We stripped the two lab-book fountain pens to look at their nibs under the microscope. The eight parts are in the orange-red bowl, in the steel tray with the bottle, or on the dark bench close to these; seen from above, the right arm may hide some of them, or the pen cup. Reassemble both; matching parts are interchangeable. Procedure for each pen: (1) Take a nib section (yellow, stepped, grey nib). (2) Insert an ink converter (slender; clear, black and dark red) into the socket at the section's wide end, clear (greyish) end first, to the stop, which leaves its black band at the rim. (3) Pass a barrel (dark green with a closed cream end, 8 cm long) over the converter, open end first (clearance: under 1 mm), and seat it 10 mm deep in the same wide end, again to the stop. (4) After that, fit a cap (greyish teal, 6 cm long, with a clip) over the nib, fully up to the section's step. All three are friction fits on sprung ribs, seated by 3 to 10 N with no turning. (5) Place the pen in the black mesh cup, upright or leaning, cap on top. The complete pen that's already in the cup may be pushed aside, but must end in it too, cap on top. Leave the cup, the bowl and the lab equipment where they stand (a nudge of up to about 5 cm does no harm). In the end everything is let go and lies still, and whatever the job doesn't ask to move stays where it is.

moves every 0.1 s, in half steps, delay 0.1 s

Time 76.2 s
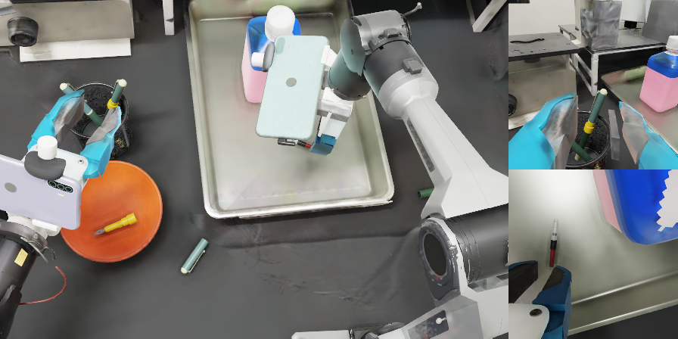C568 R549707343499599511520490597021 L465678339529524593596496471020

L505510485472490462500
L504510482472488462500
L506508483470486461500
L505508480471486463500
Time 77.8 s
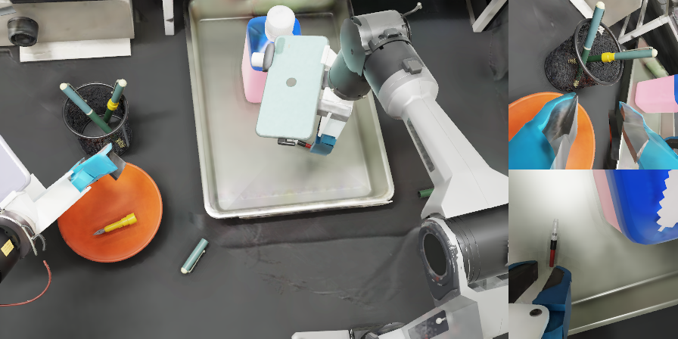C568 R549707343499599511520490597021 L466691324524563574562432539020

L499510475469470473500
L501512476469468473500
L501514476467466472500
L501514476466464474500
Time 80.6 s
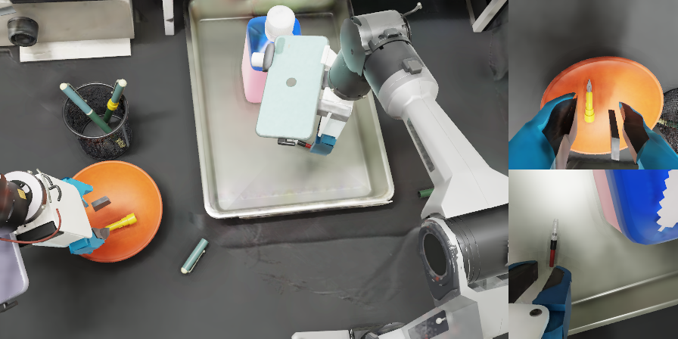C568 R549707343499599511520490597021 L465702304510598518457489589020

hold
hold
hold
hold
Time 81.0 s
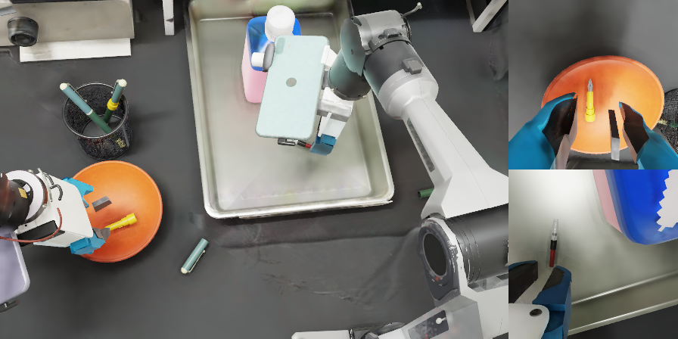C568 R549707343499599511520490597021 L465702304510598517456489589020

L503514504495500502505
L506526505489500504500
L510540507486498506500
L509546509485498508500
L504536506488498505500
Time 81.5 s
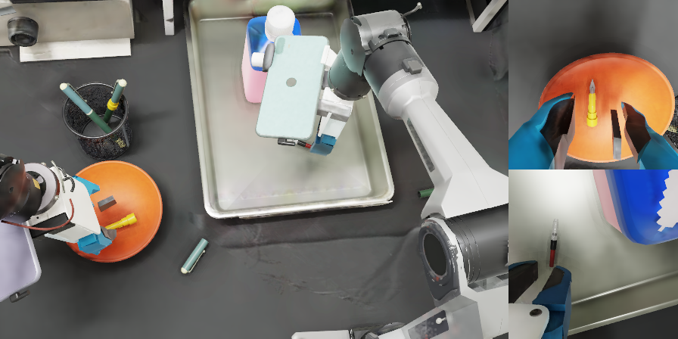C568 R549707343499599511520490597021 L467707305509599511456494590024

L497524505494498504500
L496514504
L495512506499500502500
R495512502498500499500 L495512506
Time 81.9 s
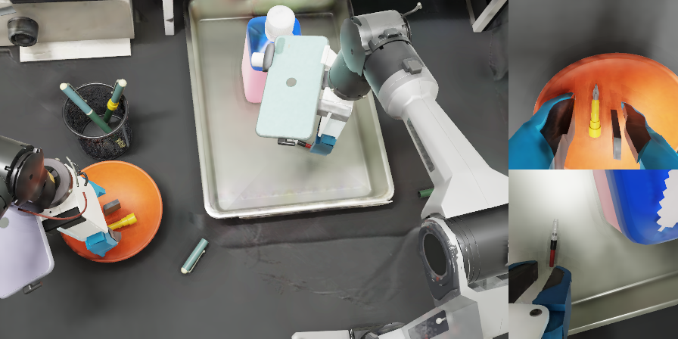C568 R549707343499599511520490597021 L468711304507600506455498589024

R490524502496500498500 L495514506500500504500
R486540502492500498500 L496514509
R483550503492500498500 L495516506498502504500
R486544506 L496516503
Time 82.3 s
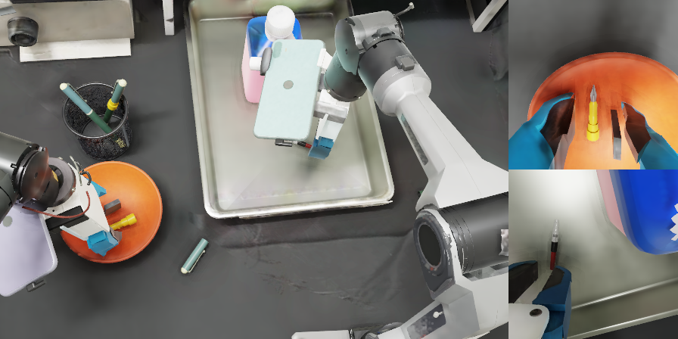C568 R549711342500600507520494598021 L468712305506600505455498589024

R487534507 L496514500
R490524506 L496510500
R493518505 L496508500
R494512504 L496508500
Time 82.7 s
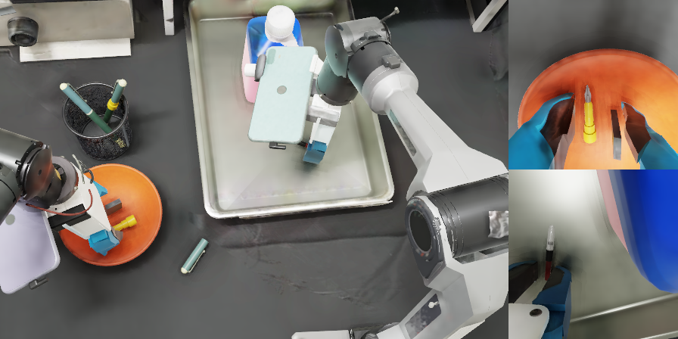C568 R548716343501600505519495598021 L468713305505600504455499589024

R494508504 L496508500
R494508504 L494506499499502502476
R494508504 L494506499499500502476
R494510504 L496504500500500500489
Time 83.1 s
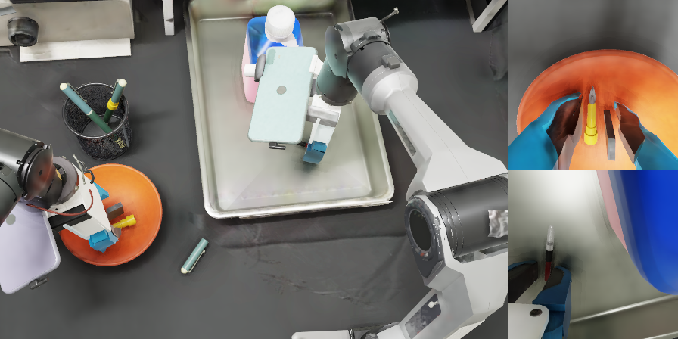C568 R548716343501600505519495598021 L468714305505600504455499589009

R494508504 L497502501500500500494
R494508504 L498502499500500500494
R494508504 L498502499500500500494
R494508504
R494508504
R494508504500500500479 L500490500503500499495
R494508504500500500479 L500480500505500498495
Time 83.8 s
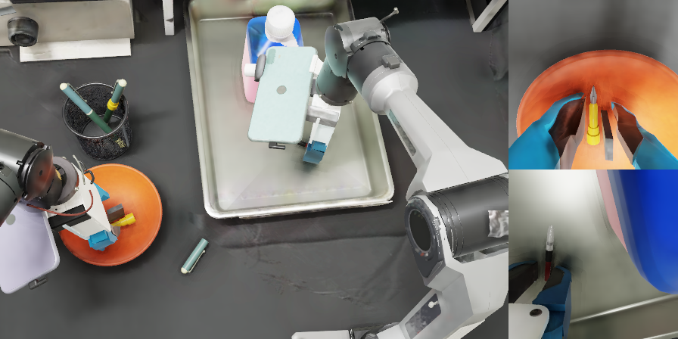C568 R548716343501600505520495598015 L468714305505600504456499590006

R496506503500500500492 L501452503513500496495
R497504501 L503424504522502491495
R497504501 L502430505520502492495
R497492501 L508438506521510493495
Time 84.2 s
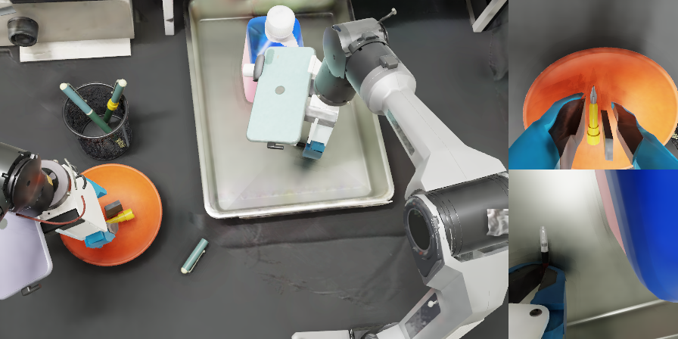C568 R547716343501600505520495598003 L468708306507599512456493590006

R497480501502500501498 L517446506521520493495
R490454497507502504498 L525452508521532493495
R483426494513506509498 L532458516522538496495
R486430497513506509498 L528468516516528495495
